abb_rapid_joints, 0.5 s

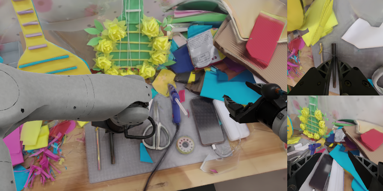R joints -120 -79 124 -134 -5 48 51, 356 -296 166, 77 23 -59, 28 -96 -1, 82. L joints 177 82 -136 -90 -174 10 62, 351 76 16, 2 29 -96, -6 -95 -29, 11. Camera 110 16 824, 39 -7 -92, -19 -98 0
T_ROB_R: MoveAbsJ [-119.5,-79.2,124.1,-133.8,-4.5,48.0,51.5], vmax, fine, tool0;
T_ROB_R: g_MoveTo 82.2;
T_ROB_L: MoveAbsJ [177.1,82.3,-136.2,-89.6,-174.5,10.2,62.5], vmax, fine, tool0;
T_ROB_L: g_MoveTo 11.0;

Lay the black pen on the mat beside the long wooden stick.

T_ROB_L: MoveAbsJ [177.2,82.4,-136.3,-89.3,-174.6,10.3,62.5], vmax, fine, tool0;
T_ROB_L: g_MoveTo 26.0;
